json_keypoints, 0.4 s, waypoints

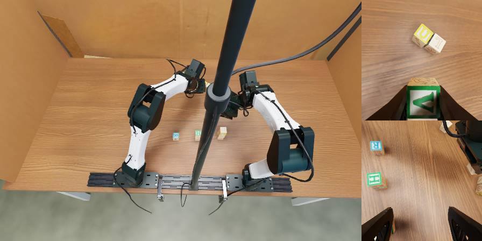R 297 -111 166, 23 60 -77, 97 -16 16, 60. L 458 -33 96, 47 -32 -82, -10 -95 31, 28. Camera -196 30 930, 49 3 -87, 3 -100 -1
{"right": {"points": [269.5, -182.5, 258.8, 257.5, -104.2, 160.1, 335.5, -117.3, 172.8]}, "left": {"points": [401.9, 4.8, 194.6, 455.9, -56.4, 103.3, 460.6, -10.5, 88.2]}}

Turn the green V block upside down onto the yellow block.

{"right": {"points": [273.8, -182.6, 214.2, 268.0, -66.7, 163.7, 345.0, -89.4, 166.6]}, "left": {"points": [394.9, 51.9, 183.4, 450.5, -38.3, 126.2, 450.3, -26.1, 110.3]}}
